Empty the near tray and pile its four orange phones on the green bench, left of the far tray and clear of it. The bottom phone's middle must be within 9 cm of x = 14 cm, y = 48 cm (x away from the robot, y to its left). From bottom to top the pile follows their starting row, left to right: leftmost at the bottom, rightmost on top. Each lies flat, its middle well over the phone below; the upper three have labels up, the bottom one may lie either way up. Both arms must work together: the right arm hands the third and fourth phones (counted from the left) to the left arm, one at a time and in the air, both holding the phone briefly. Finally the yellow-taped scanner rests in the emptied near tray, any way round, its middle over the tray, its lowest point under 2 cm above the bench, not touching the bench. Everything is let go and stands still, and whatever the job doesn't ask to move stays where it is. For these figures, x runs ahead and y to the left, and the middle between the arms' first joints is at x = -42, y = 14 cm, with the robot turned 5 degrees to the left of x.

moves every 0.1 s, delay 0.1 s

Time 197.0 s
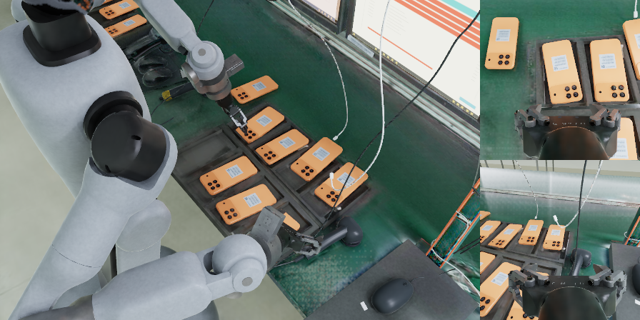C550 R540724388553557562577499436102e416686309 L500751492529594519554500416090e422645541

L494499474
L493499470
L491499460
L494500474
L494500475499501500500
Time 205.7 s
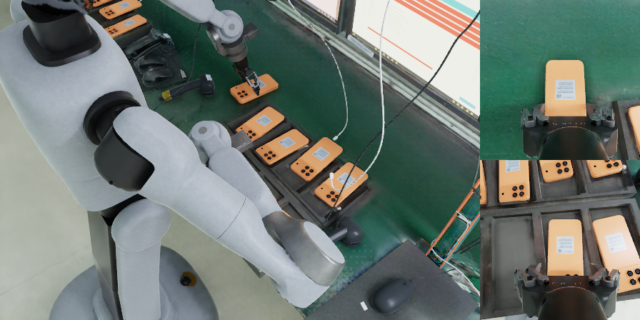C550 R501756425524596515549501413090e528679335 L513766553529594517553499415077e418639543

L501499502
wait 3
R501508498500500499500 L501499500501500500518
R501515496 L501499500501500500518
R500518494 L500500499500500501516
R500517496e503498504 L499501498500500501506
R500512498e506496507
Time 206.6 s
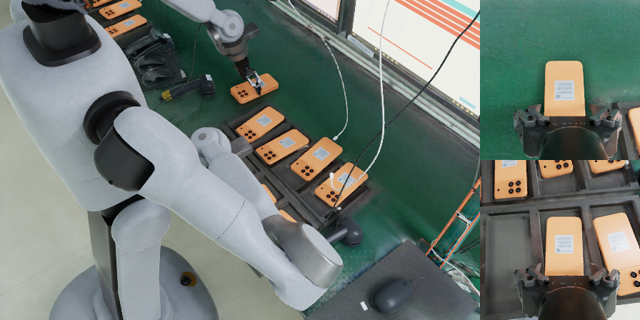C550 R502761425524596515549501413090e527679334 L513765553529594518553500415093e419639543

R501507500 Le506492499
R500503501 Le507491498
R500502501
R501501499e506493505
R502501497e507490504
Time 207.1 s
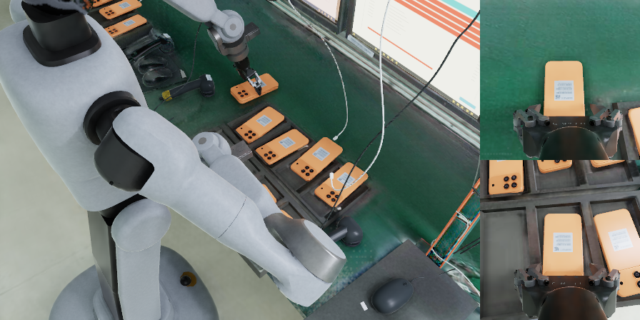C550 R502764424524596515549501413090e529678335 L513765553529594518553500415093e420637542

R503500497500500499460
R501500498499500499460
R501501497499500499460
R501501498499500499460
R501501498500500500460
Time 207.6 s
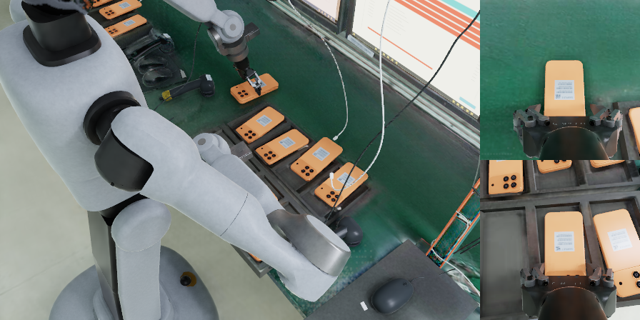C550 R502764424525596515550501413077e531675336 L513765553528594518553500415093e420636542

R501500499500500500460
R501489499 L500488500
R501478499 L500475500
R502460511 L494459492
R504448521 L489450481
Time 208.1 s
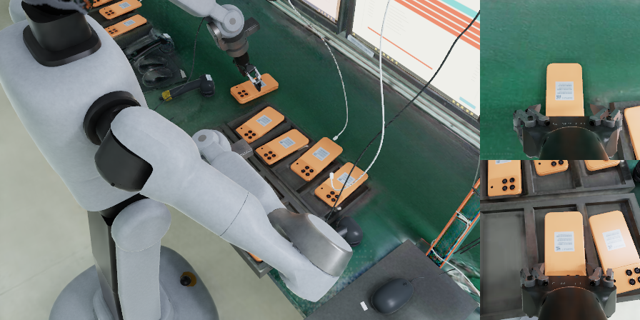C550 R502759422525596513549499413077e531674336 L512759553528594519554501416093e418633543

R504463521503499499490e515483520 L493468482
R502485512e509489510 L499489490
R499498502 L497502499
R498498503 L498501501
R498498503
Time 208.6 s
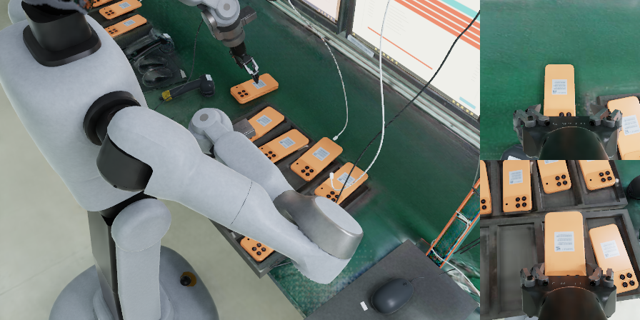C550 R504748427526596514549499413077e535669341 L510748548529594518553500415093e412628544

R498498503
R498499503
R499499502
hold
hold
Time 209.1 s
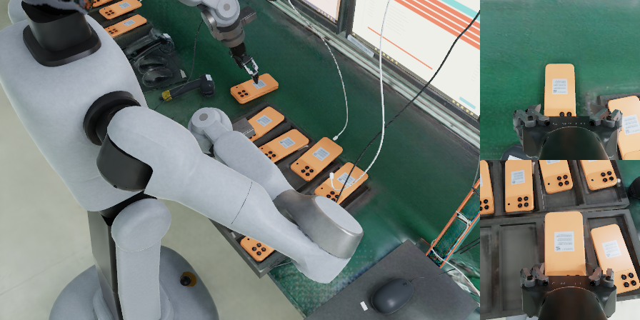C550 R503748427525596515549500413077e536668342 L510748548529594518553500415093e412628544

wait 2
R500500502500497500490 L499499496500502500500
R500500505500494500490 L498499492500505499500
R501501508501489500490e507483503 L496497483499511499500
R501502511501485500490e509479503 L494496476499514499500
R504501512501483499490 L494494472499516498500e492487500
R503501513501483499490 L493494469499517498500e493485499
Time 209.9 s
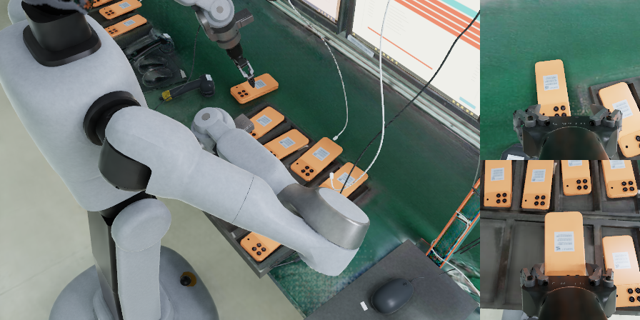C550 R502748432521595521565503424077e538664342 L508747541532594513539499408093e409627544

R504501512501483499490 L492494471500517499500
R503502513501482499490 L492495469500517499500
R504502513501483499490 L493495469499517499500
R503502513501483499490 L493495469499517499500e498485498
R504501513502483499490 L493494471499517498500e501482497
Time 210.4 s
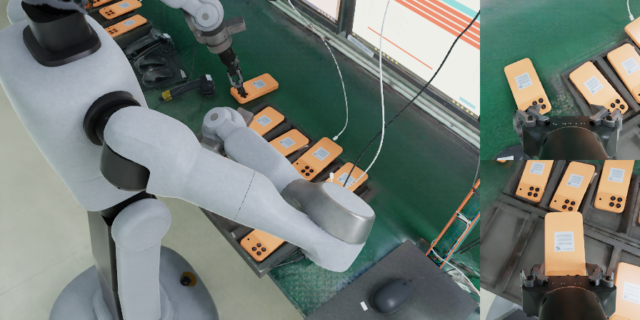C550 R502748440513594530586504450077e539659342 L505745527537593501509498400093e405622544

R504502513502483499490e506483504 L493494471500518498500
R504502513501483499490e507479509 L492495471500517499505
R504502513501482499490 L492494470499517499505
R504501514501482499490 L492494470499517498500e506482495
R504502513501483499490e507481514 L492494471499517498500e509479494
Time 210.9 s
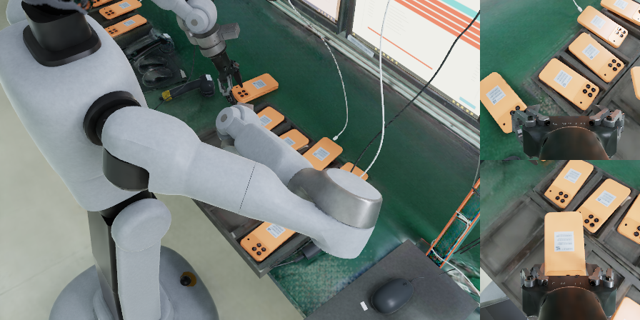C550 R502748447502593536598505481077e542651344 L502742512538592489478497402097e405616543

R503502515502483499490e508477518 L492494471500518499500
R505502514501482498490 L493495471500517499500
R505502513501482498490 L493494470500517499500
R504502515501483499490 L492494470499517499500
R504502514501483499490e505475526 L493494471499517498500
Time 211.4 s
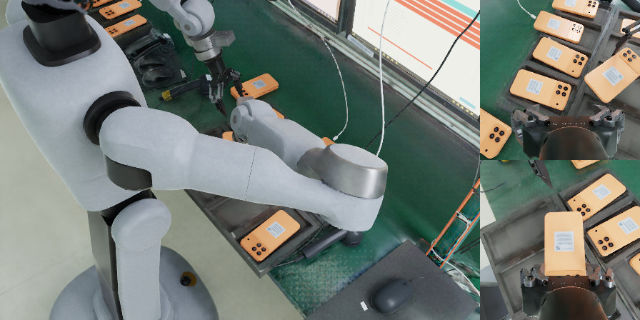C550 R501748455490592538599504515077e544643352 L498739498535591477449498414098e409609540

R505502515501483499490e505472529 L492495471500517498500e512487494
R506502514501483498490 L492495471500517499500e514487493
R506502515502483498490 L492494471500518499500
R504502512501486499490e500477527 L496502473499516499500
R505502508500491499490e499475526 L499509474499514499500
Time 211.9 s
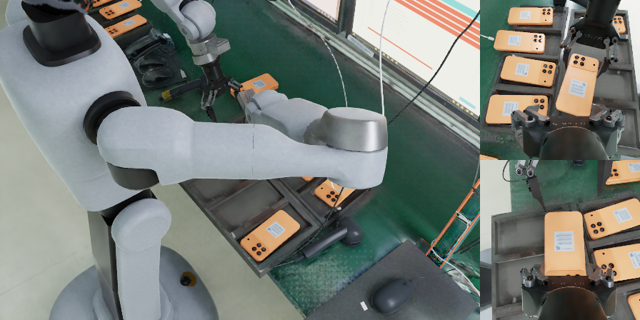C550 R501748462479591536589503545077e546633364 L495737483529590467426499433098e414605538

R505501504500496499490 L500509485500509499500
R504501501 L502510492500505499500
R502501500e498486510 L504512494500504499500
R502501500e497482513 L504513494500503500500
R504501500 L505509496500503499500e507511501
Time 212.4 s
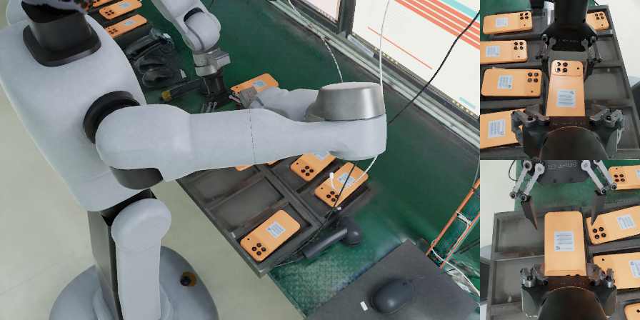C550 R501749464477591535586503550077e545626371 L495743476525589463417499444098e422608537

R502501500 L505507496e504510502
L503506497499501500500
Re497484512 L503506498500502500500
Re496482514 L503505498
R502500500 L503505497
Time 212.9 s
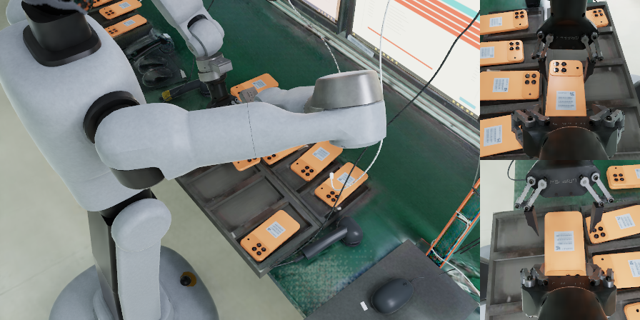C550 R502749464477591535586502550077e545622374 L496747475524589462415499447098e426612537

L503505497500502499500
L502503498
Re497490508
Re497491507
hold
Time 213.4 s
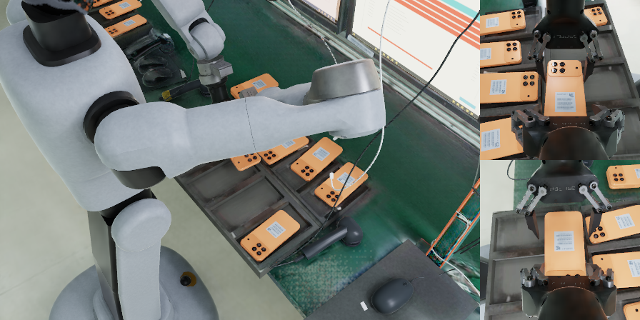C550 R502749464477591535587502550077e544620376 L497748474524589461415500448098e427613537

hold
hold
hold
hold
hold
hold
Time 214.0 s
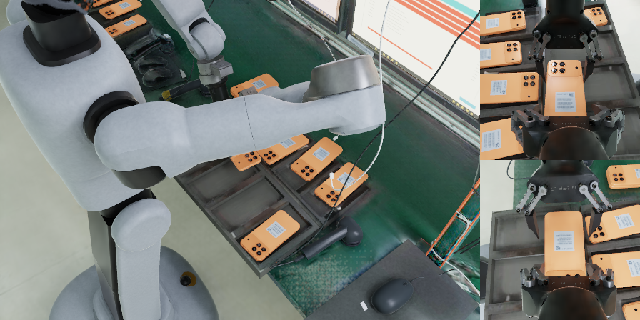C550 R502749464477591535587502550077e544619377 L497748474524589461415500448098e427613537

hold
L499500502500500500492
L498500503501500499492
L498500503501500499460
L498500501500500500460
L498500501500500500460
L499500501500500500460
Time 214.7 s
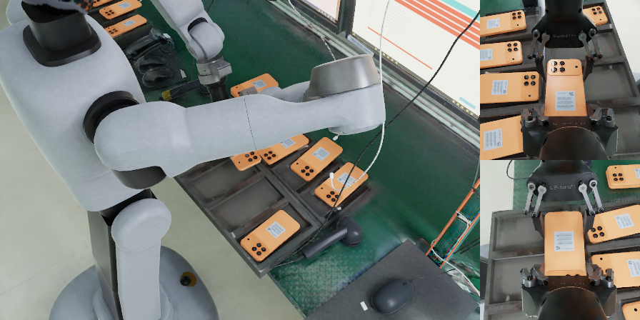C550 R502749464477591535587502550077e544619377 L497748475525589462414501448077e426612537

L499500501500500500460
L499500500500500500460
hold
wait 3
R501500499500500500520
R501500499500500500520
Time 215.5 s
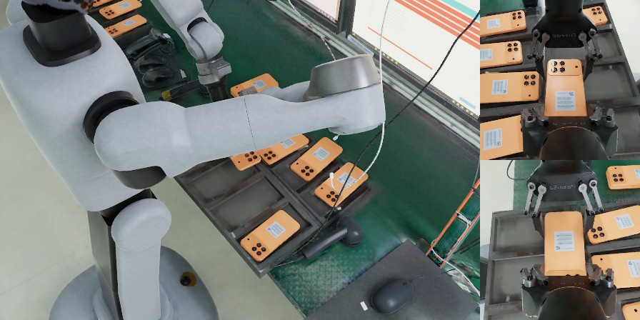C550 R502749464477591535587502550078e544619377 L496748475525589462414502448077e426612537

R501500499500500500518
R500500500500500500506 L502499500
L502499500
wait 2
R505489491 L497500507
R510478483 L493500513
